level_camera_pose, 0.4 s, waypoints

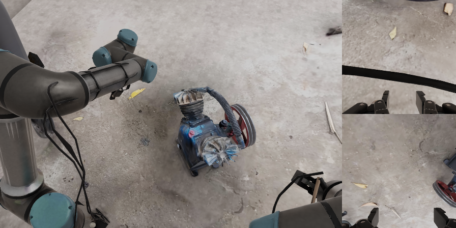R 337 583 179, 30 87 40, -81 1 58, 87. L -271 943 736, -37 92 -13, -44 -5 90, 46. Camera 1011, 0 83 55, 100 0 0
R584646295530587540419501558087 L432736434463592487456495590046

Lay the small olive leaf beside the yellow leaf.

L401744411446584490482500598046
